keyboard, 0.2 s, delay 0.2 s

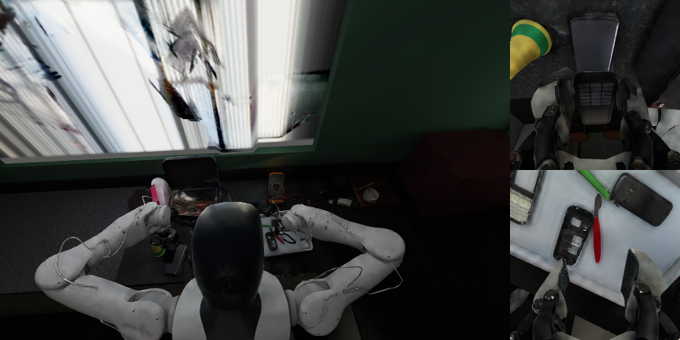R 106 1043 507, -22 94 26, 78 1 63, 59. L -406 1029 432, 0 100 -5, 100 -1 -5, 44. Camera 1145, -1 76 65, 100 1 0

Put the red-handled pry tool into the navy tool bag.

R> r1 w1 z3 L> r1 x44
